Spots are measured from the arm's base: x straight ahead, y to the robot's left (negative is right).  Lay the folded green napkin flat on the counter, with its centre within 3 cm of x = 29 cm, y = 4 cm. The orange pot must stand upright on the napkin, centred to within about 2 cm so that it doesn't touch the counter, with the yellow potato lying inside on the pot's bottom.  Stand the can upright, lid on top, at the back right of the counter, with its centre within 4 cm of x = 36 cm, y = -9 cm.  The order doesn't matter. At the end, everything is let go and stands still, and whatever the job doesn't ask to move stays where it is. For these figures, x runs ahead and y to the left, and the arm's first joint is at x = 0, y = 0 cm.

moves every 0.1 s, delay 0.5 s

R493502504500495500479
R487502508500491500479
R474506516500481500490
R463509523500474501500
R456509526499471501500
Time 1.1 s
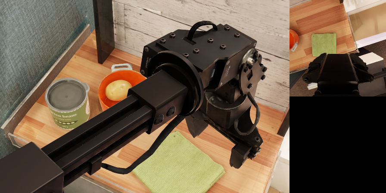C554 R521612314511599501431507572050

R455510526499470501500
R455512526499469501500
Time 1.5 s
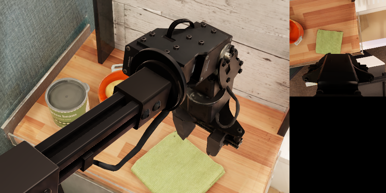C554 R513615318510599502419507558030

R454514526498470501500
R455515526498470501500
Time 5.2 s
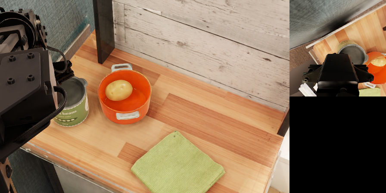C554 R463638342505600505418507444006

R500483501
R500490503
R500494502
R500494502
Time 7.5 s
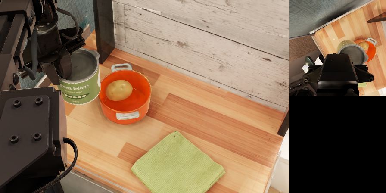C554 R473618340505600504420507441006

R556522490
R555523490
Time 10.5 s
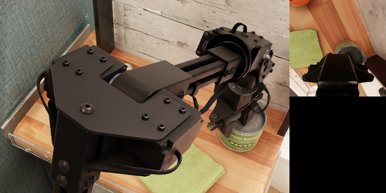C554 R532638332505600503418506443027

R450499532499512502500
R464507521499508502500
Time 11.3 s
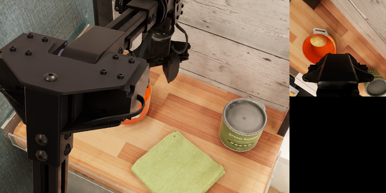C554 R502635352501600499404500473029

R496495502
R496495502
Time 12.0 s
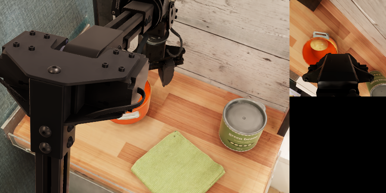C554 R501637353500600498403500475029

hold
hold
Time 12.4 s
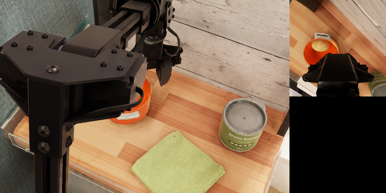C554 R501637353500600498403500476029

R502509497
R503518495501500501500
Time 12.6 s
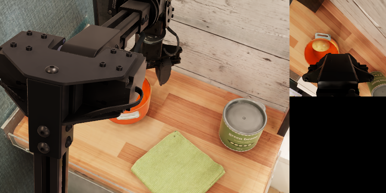C554 R500637353501600498403500475029

R503520496
R502520495
R502516497
R502511498
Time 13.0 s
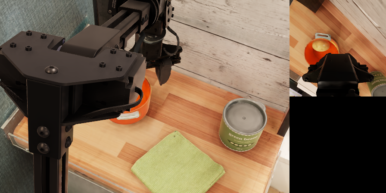C554 R500637353501600499403500475029

R502506499500500500470
R502505498499500500470
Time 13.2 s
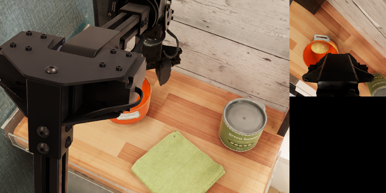C554 R500639354501600502403501476029

R503504498499500500484
R502504498
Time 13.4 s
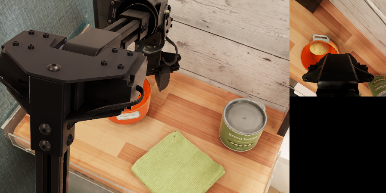C554 R500642353501600502403501476029

R502504498
R503504498
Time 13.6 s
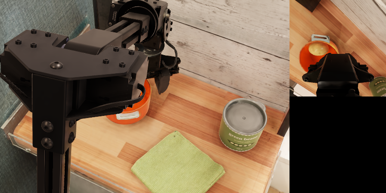C554 R500643353501600502403501476022

R502494499
R501485499
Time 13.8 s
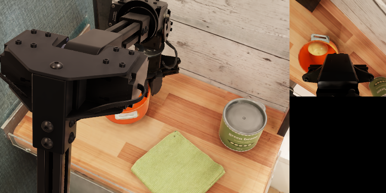C554 R500643353501600502403501476004

R501479500
R501476499
R500482501
R501489502
R501492501
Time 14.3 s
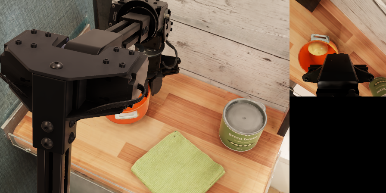C554 R500643353500600501403501476004

R501493500
R500494500
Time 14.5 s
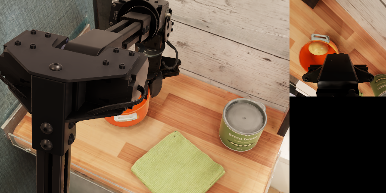C554 R500641351499600498403499476004

R501495501
R501496500
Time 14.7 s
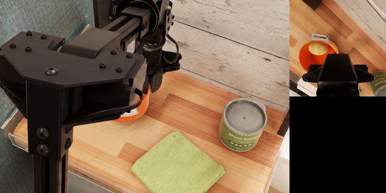C554 R500639352500600499403499476004

R500498500
hold
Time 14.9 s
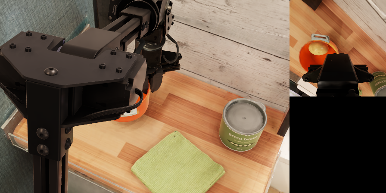C554 R500639352500600499403499476004

hold
hold
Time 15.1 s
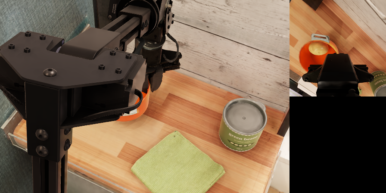C554 R500638352500600499403499476004

R492500503
R484499506
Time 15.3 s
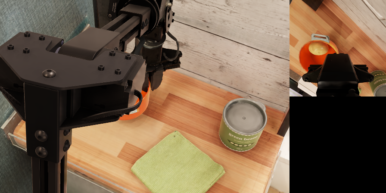C554 R500637352500600499403500476004

R474508511
R463517515
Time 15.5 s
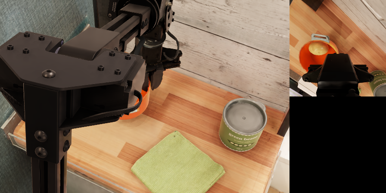C554 R500637352500600500403500476004

R472520512
R486522506
R495515503
R498511501
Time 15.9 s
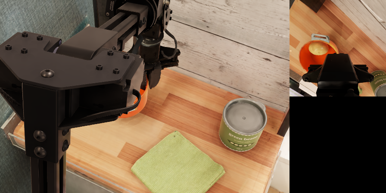C554 R498637353500600500402500478004

R498508500501501501521
R499506501501501500521
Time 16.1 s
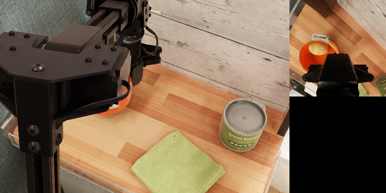C554 R491639355500600499403500476004

R499506501500500500515
R499505501
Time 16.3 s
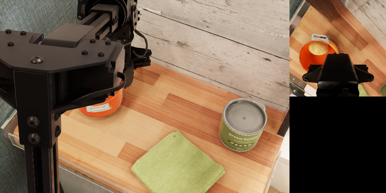C554 R489642356500600499403500475004

R498505500
R498505500
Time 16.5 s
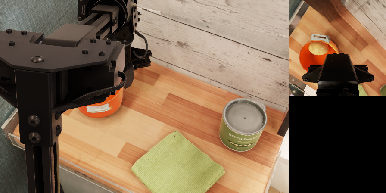C554 R489642356500600500403500475006

R499504501
R499502501
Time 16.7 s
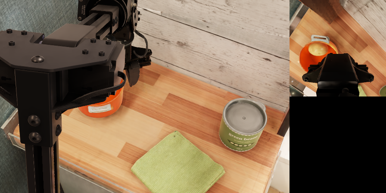C554 R489642357500600501403501475023

hold
hold
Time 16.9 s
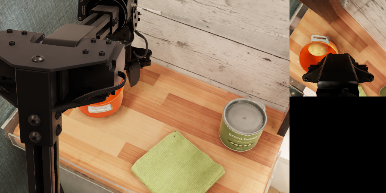C554 R489643357500600501403500475024

hold
hold
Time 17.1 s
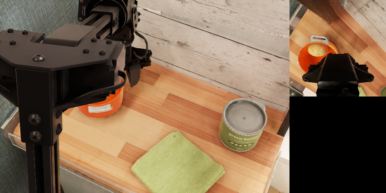C554 R489643357500600501403501475024

R501491501500501500505
R501481502500500500505
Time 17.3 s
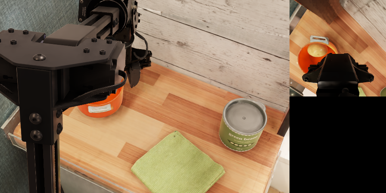C554 R489644357500600501403501475024

R505466494
R510453486
R520466467502500498515
R531488448502500497515
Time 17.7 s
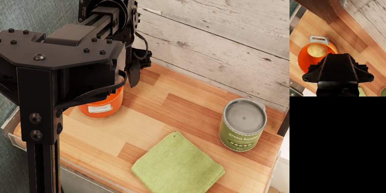C554 R489644357500600501403501475025

R534505440500500497508
R535512443500501497500
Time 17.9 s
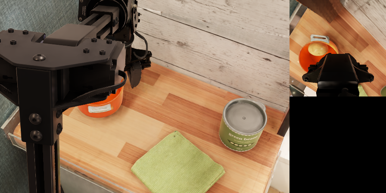C554 R489642356500600499403500476028

R531514449
R528517453500500497500
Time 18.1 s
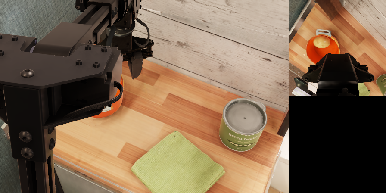C554 R491633354500600501403500476032

R520516466
R513513476
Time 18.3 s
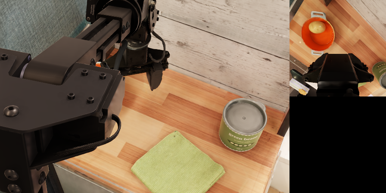C554 R497632343501600501403502476042

R507509488
R503507495
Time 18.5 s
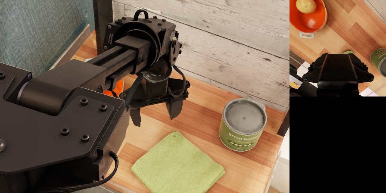C554 R504635333503600502403503477043

R501503498
R501502497
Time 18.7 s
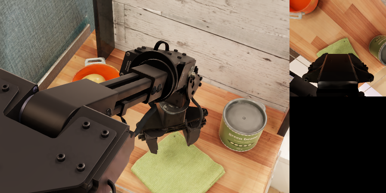C554 R509639324504600502403505477043

R501501498
hold
